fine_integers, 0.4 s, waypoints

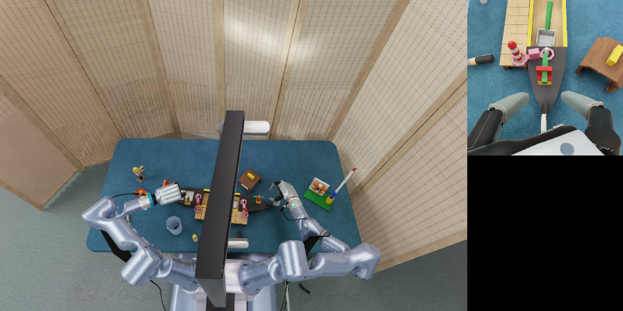R 378 -223 178, 4 66 -75, 100 -8 -3, 36, tips 3 70 132, 5 129 139, -7 87 84, -25 86 81, -44 91 80. L 378 232 150, 47 -17 -87, 17 -94 28, 29, tips -1 68 136, 1 120 143, 11 83 87, 29 83 82, 48 89 80. Camera -164 -31 1333, 55 0 -83, 2 -100 2
37791,-22264,17835,-18907,-17203,-6819,3627,307,6994,13205,505,12870,13926,-690,8678,8373,-2515,8630,8084,-4429,9084,8016,37831,23245,14956,28014,3492,6706,2868,-65,6788,13590,101,12020,14341,1112,8285,8692,2896,8347,8226,4776,8948,8002

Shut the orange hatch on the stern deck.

37803,-22258,17841,-18919,-17204,-6828,3892,304,7037,13196,506,12812,13913,-690,8678,8372,-2514,8630,8084,-4429,9084,8015,39799,26123,17254,26410,7588,1977,3421,-65,6864,13571,104,11934,14314,1113,8285,8692,2896,8347,8226,4776,8948,8001
